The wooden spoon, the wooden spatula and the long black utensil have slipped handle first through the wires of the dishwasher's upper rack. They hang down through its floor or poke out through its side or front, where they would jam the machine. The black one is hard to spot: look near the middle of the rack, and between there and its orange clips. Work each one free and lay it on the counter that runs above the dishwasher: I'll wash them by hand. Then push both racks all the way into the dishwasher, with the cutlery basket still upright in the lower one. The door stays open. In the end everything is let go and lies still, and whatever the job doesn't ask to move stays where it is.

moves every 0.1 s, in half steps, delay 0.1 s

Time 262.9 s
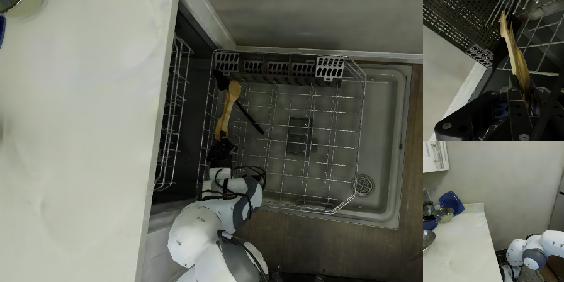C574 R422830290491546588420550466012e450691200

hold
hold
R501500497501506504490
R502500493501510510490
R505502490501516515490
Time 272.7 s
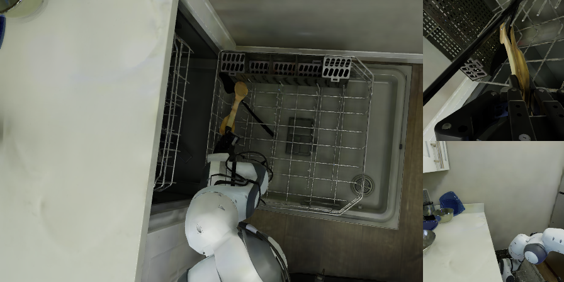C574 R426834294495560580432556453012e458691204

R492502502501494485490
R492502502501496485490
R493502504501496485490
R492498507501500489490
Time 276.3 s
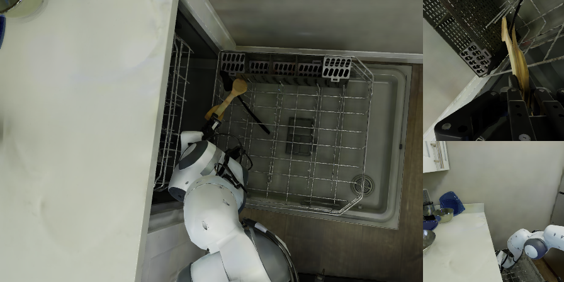C574 R417822304510569571431556455012e460688207

R488476508497508499490
R489480506497506499490
R490482503
R492486501
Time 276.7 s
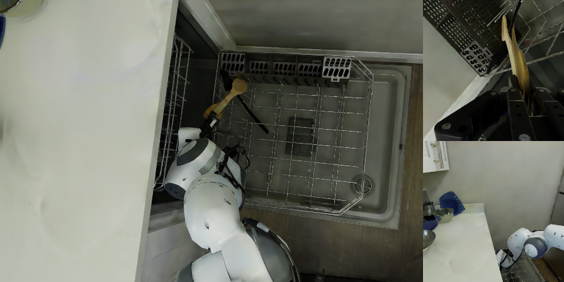C574 R417821305511571570429555456012e461688207

R494486500
R493486498
R493486498
R493488498
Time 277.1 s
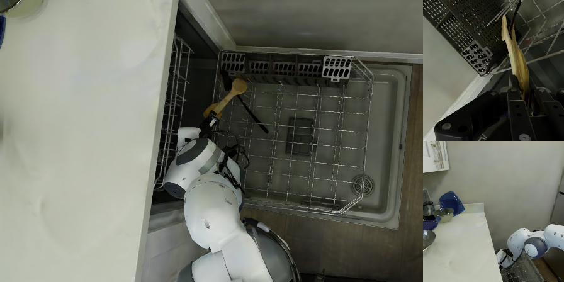C574 R416820305511571570429555456012e461688207

R497492497
R500496494
R502500493
R504502492
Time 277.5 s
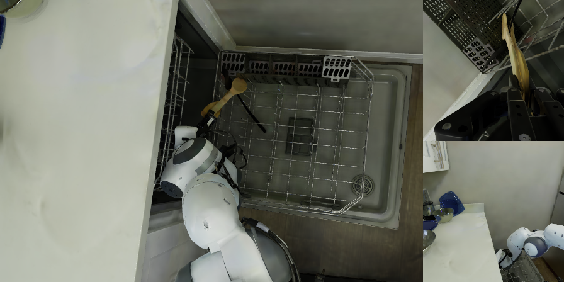C574 R415819306512570570429556457012e460687207

R504504492
R504504492
R503504495
R503504495
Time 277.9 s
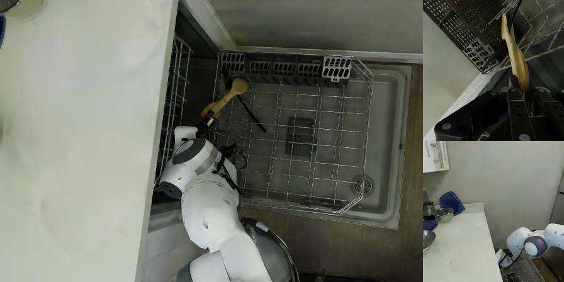C574 R415819305513570570429556457012e460686207

R501504497
hold
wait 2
R501502496504506505490
R502502493508512510490
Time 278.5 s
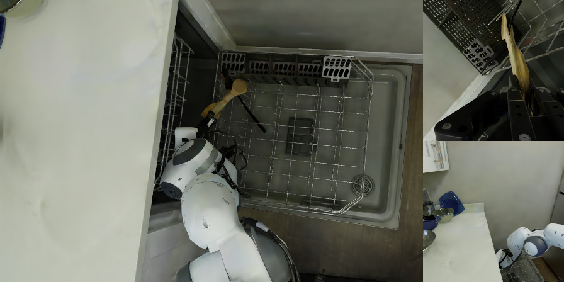C574 R416819305513571570429556456012e460686207

R503502489509516514490
R500500487511516515490
R498498488514516517490
R498496488514516517490
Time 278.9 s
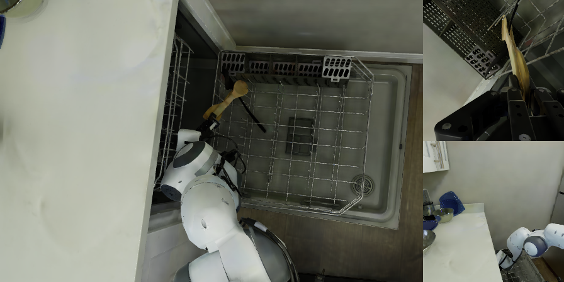C574 R417820303515570570423553464012e460686207

R498496488514516518490
R498496488514516518490
R496496489514514518490
R496494489514514518490
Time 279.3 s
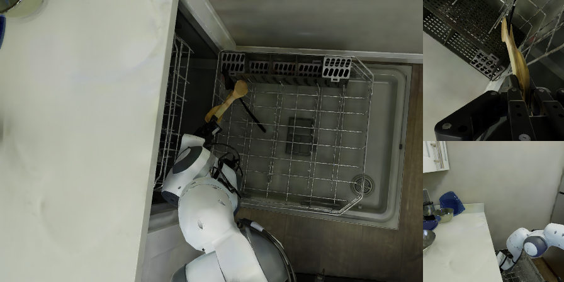C574 R418821301516567572417549473012e459685207

R496494489514514518490
R497494490514514518490
R497494490512512519490
R499496492512510517490
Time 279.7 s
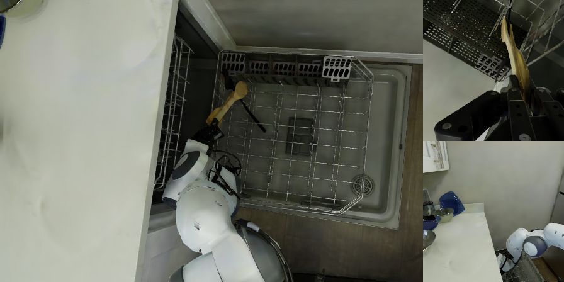C574 R419821299517565574411542484012e458684206

R501496491511506515490
R501498491512504511490
R501500489511502509490
R503500489511500509490
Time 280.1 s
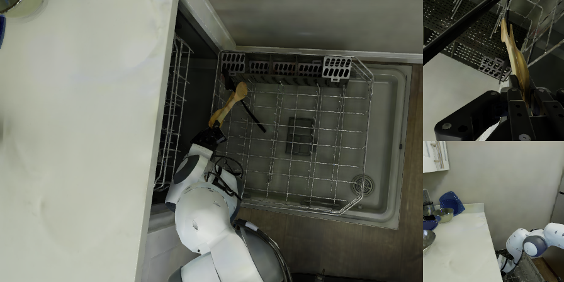C574 R420822297517563576408537489012e457684206

R505502488509500510490
R507502489509500510490
R507502489509500510490
R509504489509500510490
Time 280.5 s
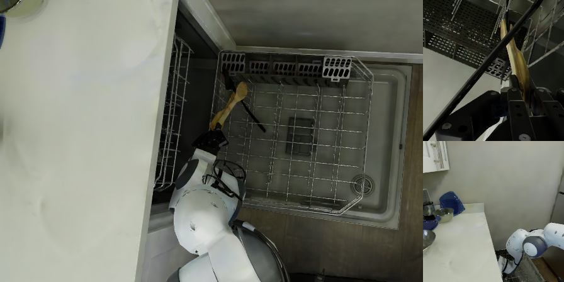C574 R421823295516561578407535492012e456684206

R508504487509500510490
R508506487509500510490
R510506486508498510490
R511506488508498510490
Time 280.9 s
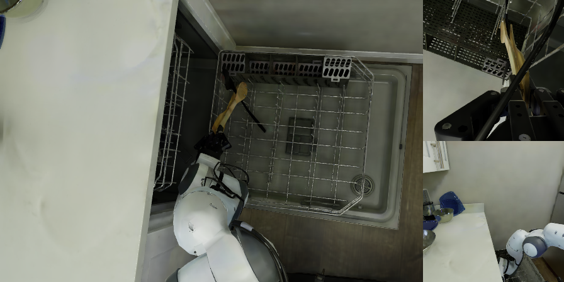C574 R422824294514559579405532494012e456683206

R511506488508500510490
R510506486508500510490
R510508486507500508490
R510508486507500508490
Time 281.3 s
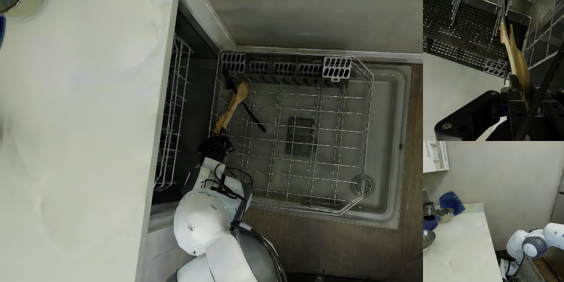C574 R424825292513557581404528495012e456683206

R511512488504500507490
R511514488504498505490
R511518488
R513522487505498503490
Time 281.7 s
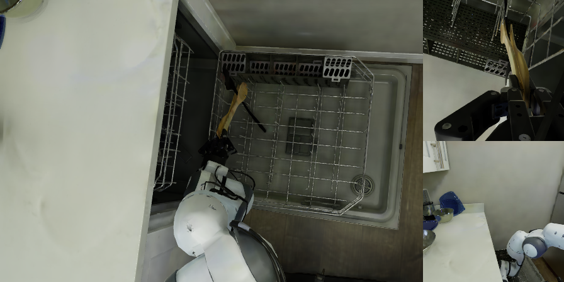C574 R425825291512556582404527495012e455683205

R510520491
R508518491
R504518494
R503516495
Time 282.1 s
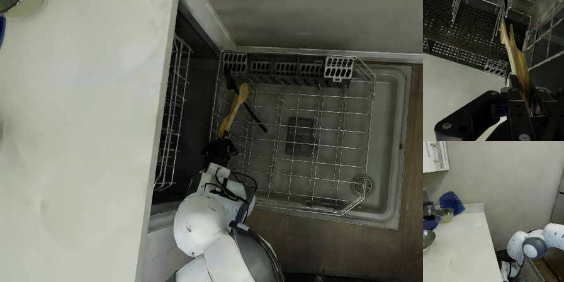C574 R426826290512555583404527496012e455684205

R501516496
R501516496
R499514496
R497512499
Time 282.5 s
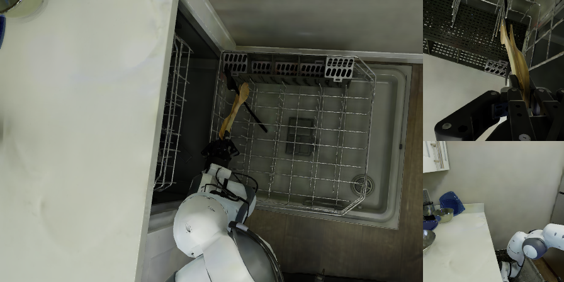C574 R427826290512554583404527496012e455684205

R496508499
R494506502
R493504504
R493502504
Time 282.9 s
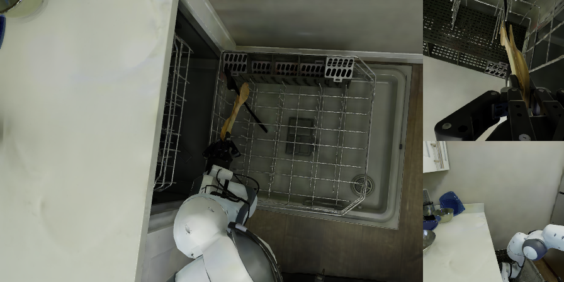C574 R427828289511554583404526496012e454685204

R493500504
R493498504
R495498504
R494496502
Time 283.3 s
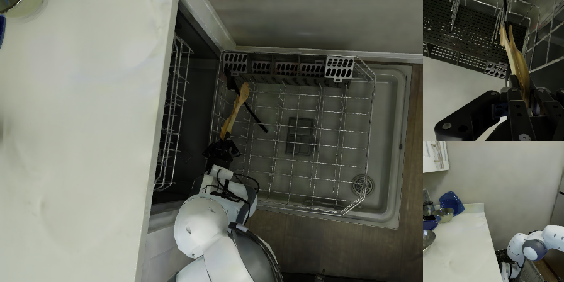C574 R427828289511554584404526496012e455686204

R494498502
R496498499
R496498499
hold
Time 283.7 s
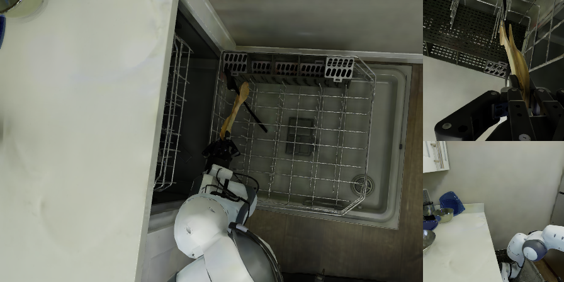C574 R427828290511554584404526496012e455686204

hold
R501502496
R506504492501496497490
R509506489501494496490
R512510486503492495490
R513510483503492495490
R515510481503492495490e506500504
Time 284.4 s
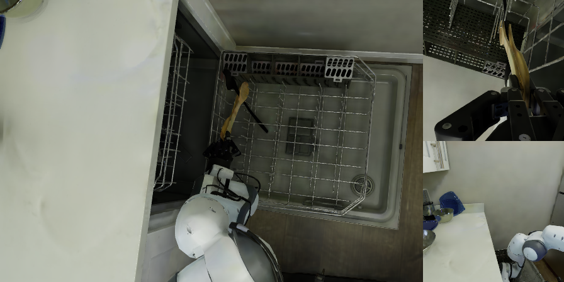C574 R427829289509553584404527493012e455686204

R513508481505494496490e508498504
R515506481505496496490
R517504480505496496490
R517504480503496497490
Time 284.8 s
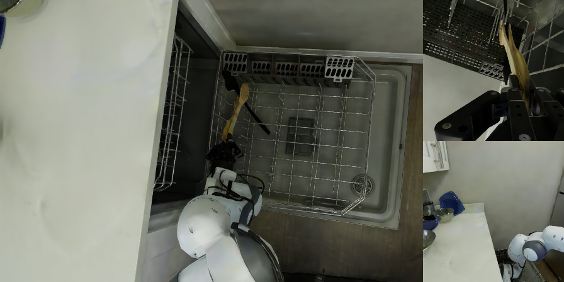C574 R428831288506552585405530488012e455687204

R517504480503496497490
R519504479505498496490
R518502484e513496508
R517500486e513496508
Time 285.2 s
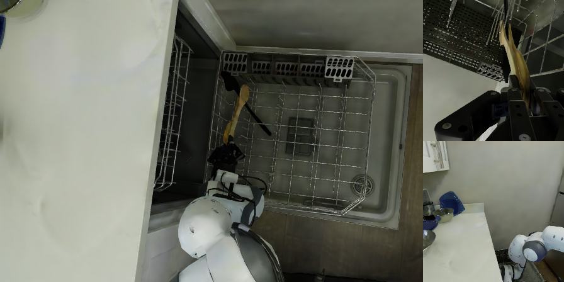C574 R429832286504552585407532485012e455687204

R515498489
R516498491
R514496491
R514498491
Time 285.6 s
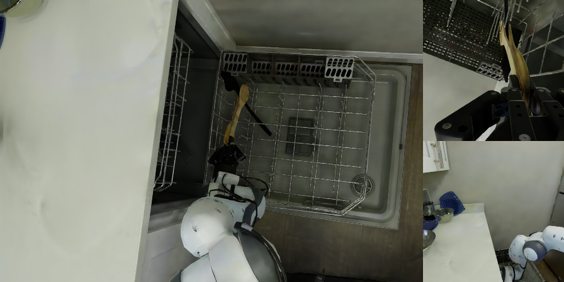C574 R429832285504551586407532485012e456688204

R513498494
R511498496
R512498498
R510498499
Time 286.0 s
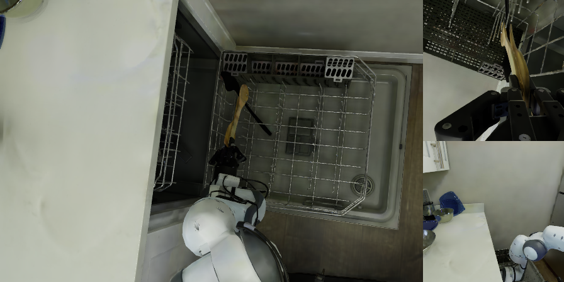C574 R430832285504550587406532486012e457688205

R508496499
R506496500
R504496501
hold
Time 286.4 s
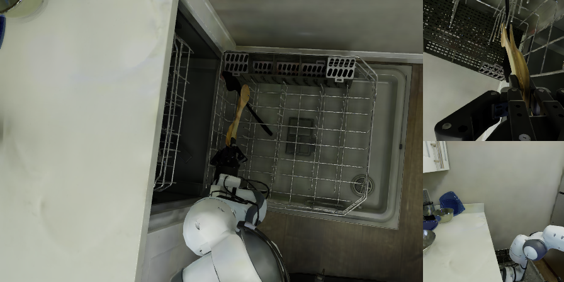C574 R431832284505550586406532487012e457687205

hold
hold
hold
hold
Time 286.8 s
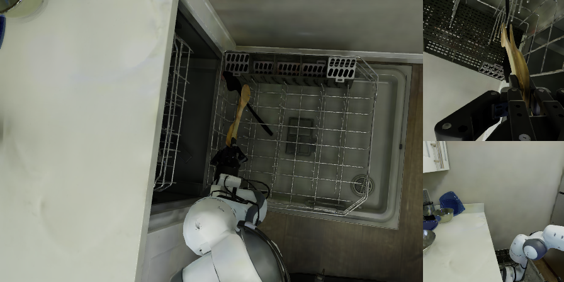C574 R431832284505550586406533487012e457687205

R496498508496496495490
R496494514495492491490
R495492518492488488490
R497490524491486486490
R496490527491484486490
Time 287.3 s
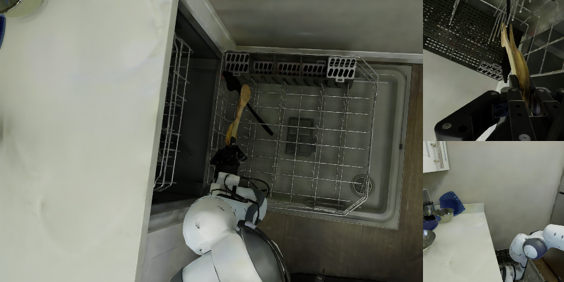C574 R431831285505552585408536483012e457686206

R496490527491484486490
R495492529491484486490
R493492530491484486490
R493492532492482488490
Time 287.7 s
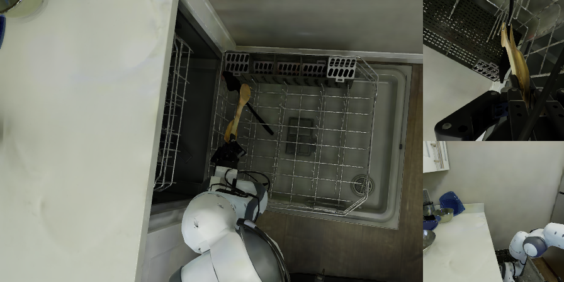C574 R431829287503555583413542475012e458683207

R492494534492482488490
R491494537492482488490
R491494537492482488490
R491494537492480488490
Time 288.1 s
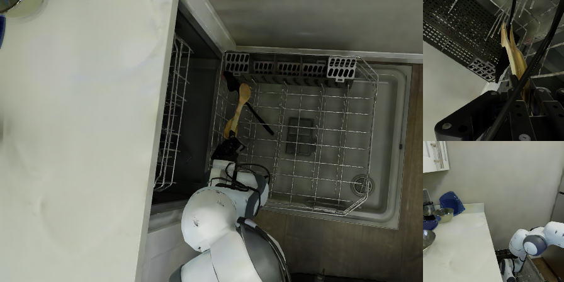C574 R431828290501560580417546468012e458682207

R489494537494480487490
R489494537494480487490
R490494539494480487490
R488494535496480489490
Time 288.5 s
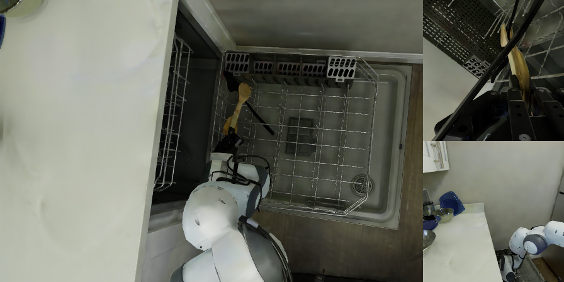C574 R430827292500563577423549459012e459681208

R488492533496482489490
R487494523503484491490
R486494515508486493490
R485496507513488496490
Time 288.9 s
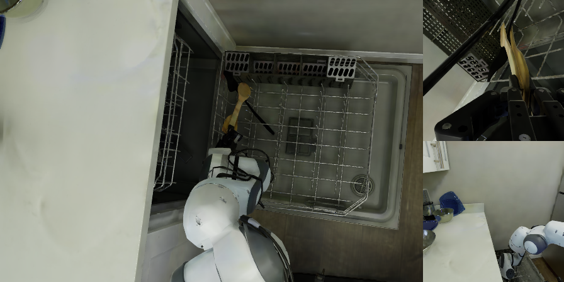C574 R430826294498566575428551453012e460681208

R484494501517486494490
R482494495520488496490
R481492494520488498490
R481490494521490500490
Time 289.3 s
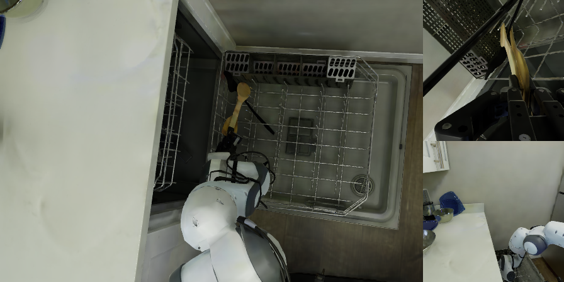C574 R430827292498563578431556453012e458681208

R481488494521490500490
R481488494521490500490
R481488494520488502490e455506472
R481488494520488502490e455508471
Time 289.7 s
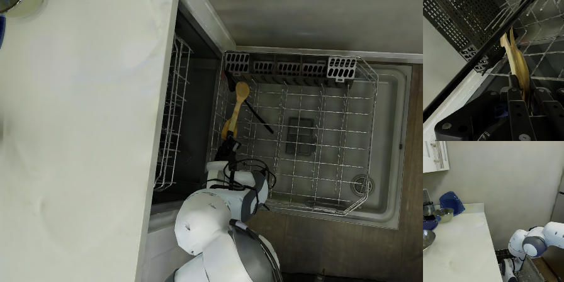C574 R429827289497557582434561455012e455681206

R479490492520488502490
R476490491521488501490
R475494489520488502490
R475498487520488502490
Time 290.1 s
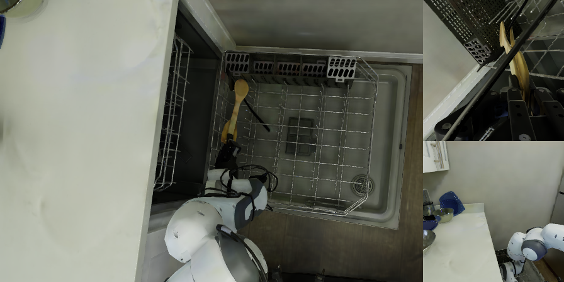C574 R429826287496551586437565458012e451681203

R474502485520488504490
R476502491516488505490
R474504492516488503490
R474504492516488503490
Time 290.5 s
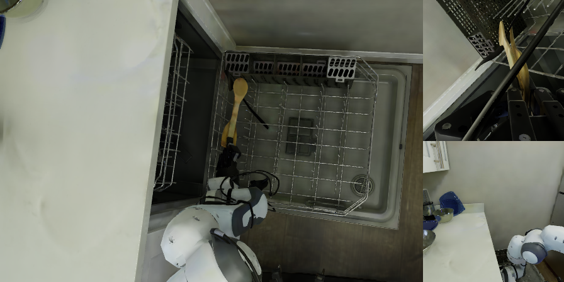C574 R429826284494545589439569461012e448682201

R473502494514488504490
R472504490514488506490e471530467
R471504488516488505490e470534466
R470504491514488506490
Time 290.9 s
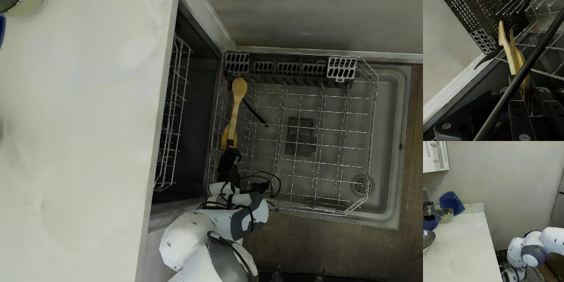C574 R429826282493540591441572463012e447684199

R471506495511492507490
R472506498507494508490
R473504500504494507490
R472504503504494507490
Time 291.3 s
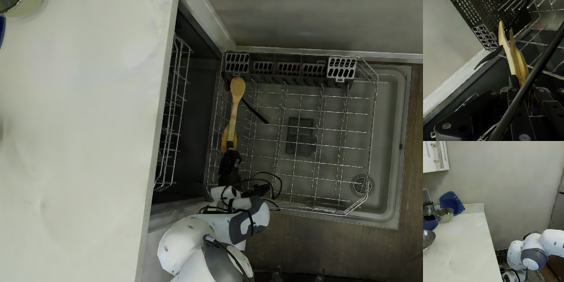C574 R429826281491537593443574465012e445685198

R472504503504494507490
R473506500502494508490
R477508499502496506490
R485508501
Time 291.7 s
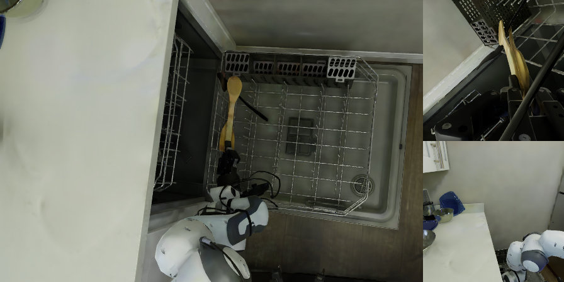C574 R427825281489535593442573465012e444686196

R494506502
R501504502
hold
hold
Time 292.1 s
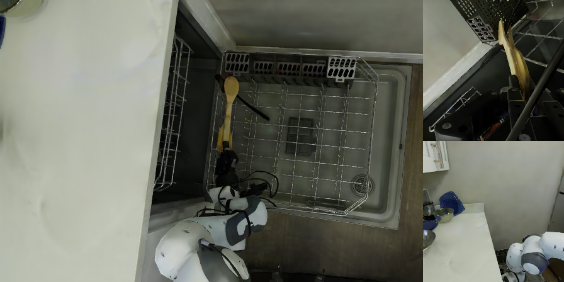C574 R425826281487534593441573465012e444688195

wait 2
R499498496501500497490
R495496491503498497490
R493492485506496494490
R491490480508496493490
